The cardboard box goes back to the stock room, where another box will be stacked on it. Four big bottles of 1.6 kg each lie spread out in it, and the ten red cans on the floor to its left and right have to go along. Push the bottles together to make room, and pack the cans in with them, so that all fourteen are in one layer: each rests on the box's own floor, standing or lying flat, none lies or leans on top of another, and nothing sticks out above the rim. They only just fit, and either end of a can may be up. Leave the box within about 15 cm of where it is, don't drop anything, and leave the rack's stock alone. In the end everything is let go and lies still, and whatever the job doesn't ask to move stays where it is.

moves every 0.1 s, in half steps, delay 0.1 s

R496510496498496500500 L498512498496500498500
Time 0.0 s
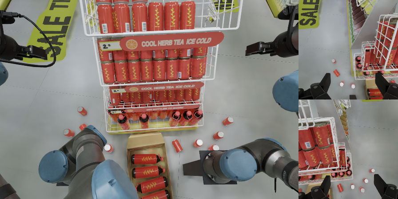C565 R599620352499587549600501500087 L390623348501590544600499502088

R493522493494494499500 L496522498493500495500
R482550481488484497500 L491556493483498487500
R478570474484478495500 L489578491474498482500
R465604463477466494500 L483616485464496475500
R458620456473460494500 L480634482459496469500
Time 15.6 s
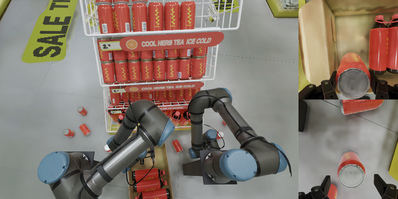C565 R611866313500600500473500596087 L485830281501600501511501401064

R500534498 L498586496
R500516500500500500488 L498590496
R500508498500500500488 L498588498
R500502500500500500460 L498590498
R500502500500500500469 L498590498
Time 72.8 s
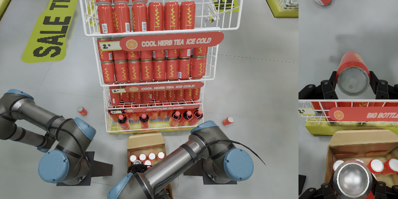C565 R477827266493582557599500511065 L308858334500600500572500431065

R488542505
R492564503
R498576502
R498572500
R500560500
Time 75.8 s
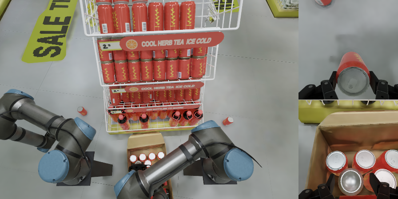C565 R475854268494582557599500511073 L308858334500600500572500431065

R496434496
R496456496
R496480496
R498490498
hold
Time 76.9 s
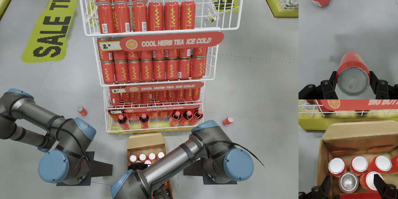C565 R478843269496583556600500506087 L310857333500600499572499430065

R600504543484564501500 L599438483486506497490
R619506552482576502500 L617428480486508497490
R637506556486588499500 L632418476484510497490
R644504558490588499500 L632416474486510497490
R650506557496590496500 L636416472486512497490
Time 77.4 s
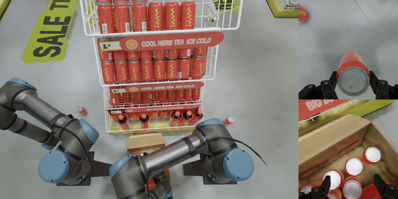C565 R502844280522589540589499454087 L334842329502599487567489427065

R654508559499590494500 L636414472488512495490
R655514554503588492500 L636416472488514495490
R655518552507584489500 L634416470489516493490
R655528548509578489500 L636418468489520493490
R653534547509574487500 L638418466491520491490
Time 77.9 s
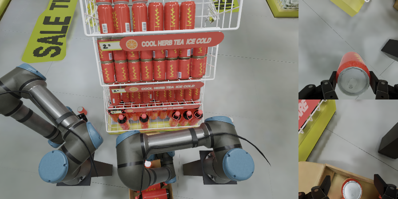C565 R536846292547587517538497408087 L365823322504597477558479421065

R655542545511568487500 L639422464491524491490
R650546543511564487500 L641426463491528489490
R650552539515558489500 L643436463493536487490
R648552539517556490500 L647442463493540485490
R650554539521554492500 L653454464494548480490
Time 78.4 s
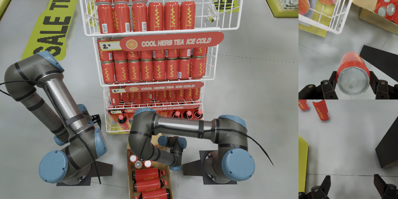C565 R570856302558581497488505401087 L397806314507595470537469412065

R648552539523552492500 L656460468496554478490
R650548537530554493500 L658476468502564478490
R650542539534556493500 L658488468506572477490
R652530541542562498500 L660504468512580479490
R652522543548564500500 L660514468514584479490
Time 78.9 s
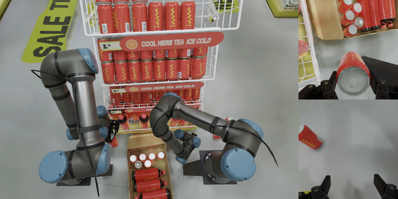C565 R604866311559580489448527419087 L433800306507594467487468406065

R644506543557566505500 L658524472518588478490
R634496544561566507500 L658530470518588478490
R621484550563564508500 L652544470520586478490
R617480556563564508500 L650554471520584478490
R617476570563564512500 L638572474524582482490
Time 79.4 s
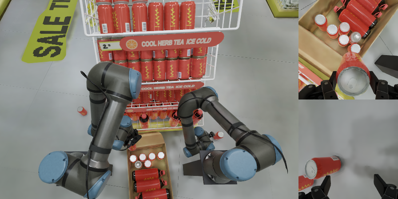C565 R635866322551586498417549473087 L469806300504597478426488434065

R618476582564566514500 L630580474527580486490
R621476594556560521500 L593578482528568494490
R623478599550556524500 L563570486524556500490
R624480603539544531500 L526548494518536504490
R620484606531536533500 L512534495513524507490
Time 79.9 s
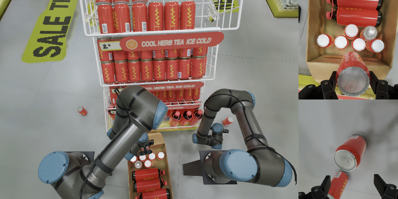C565 R662861341541590515413534535087 L491822296503600495402502481065

R618486604515524537500 L500514498506510503490
R616488604506516540500 L500508498
R598492590489508537500
R581496577481502536500
R548500546474498528500
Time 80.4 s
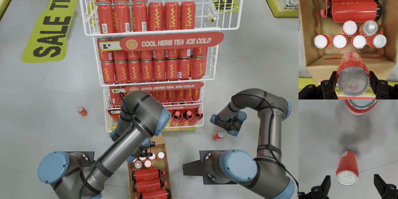C565 R686859363516598515414506551087 L492825296501600500401501488065

R531500529476496524500
R511500509481496516500
R507498507487498511500
R502498502494500505500
R502498502
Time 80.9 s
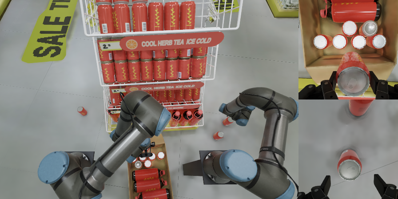C565 R691859368500600500413500549087 L492825296501600500401501488065

hold
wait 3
R502506498 L506508499
R501512494 L512518497
R501534492 L512548497
R499552490 L506570497
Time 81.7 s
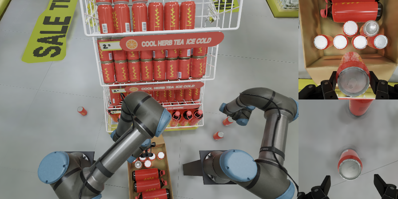C565 R692860368500600500413500549087 L493827296501600500401501489065

R499560494 L502576500
R497556494 L502566500
R498542496 L500552500
R497532494 L500548500
R498516496500500502488 L500544502
